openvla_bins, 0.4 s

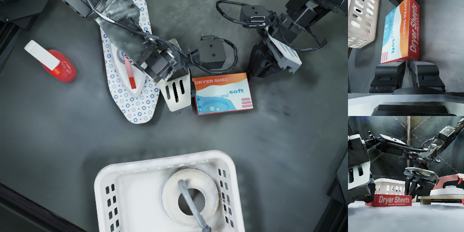R 37 -51 740, 45 27 85, -18 -91 38, 0. L 171 -83 745, -52 66 54, -12 -68 72, 0. Camera 759, 0 -7 -100

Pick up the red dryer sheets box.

130 126 121 129 127 135 0 131 128 122 129 128 135 0
